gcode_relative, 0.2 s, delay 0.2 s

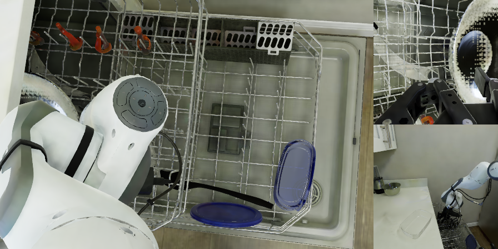R 526 295 -171, -4 49 -87, 1 87 49, 44. Camera 443 -8 697, 13 13 -98, 1 -99 -13

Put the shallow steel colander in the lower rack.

G91 G1 X0.0 Y0.0 Z0.0 A0.0 B0.0 C0.0 S44.2
